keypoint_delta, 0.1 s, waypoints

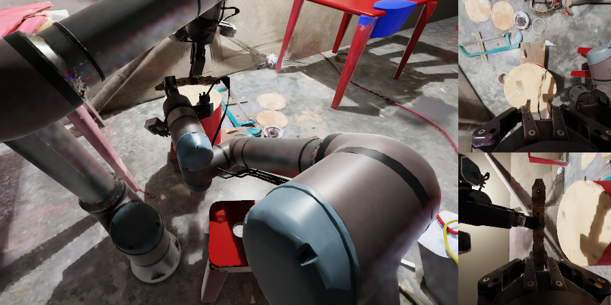R -183 349 602, -38 0 93, -3 100 -1, 25. L -108 339 633, -26 96 -4, 17 0 -99, 40. Camera 733, 0 73 68, 100 0 0

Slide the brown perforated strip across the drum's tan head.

R500500500500524500501474501 L500502500493500540507500460
